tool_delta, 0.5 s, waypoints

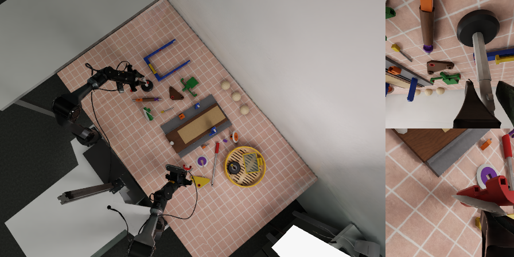R -39 1319 -43, 42 81 41, 91 -36 -22, 2. L -270 1286 452, 63 77 12, -22 2 98, 32. Camera 1400, 0 99 14, 100 0 0

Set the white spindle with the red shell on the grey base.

R500500500500500500498 L498502501498499501499
